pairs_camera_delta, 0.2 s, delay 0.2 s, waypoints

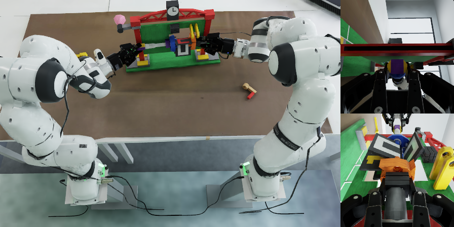R 140 -348 1175, -98 -20 9, 0 -42 -91, 37. L -148 -313 1159, 80 -55 26, 1 -41 -91, 34. Camera 1089, -1 -42 -91

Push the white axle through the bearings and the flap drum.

R: position x=-1 y=+1 z=+0 rotation rx=-0.3 ry=+0.1 rz=-0.2 grip=-37 | L: position x=+24 y=-5 z=+5 rotation rx=-0.3 ry=+0.5 rz=+0.2 grip=-34
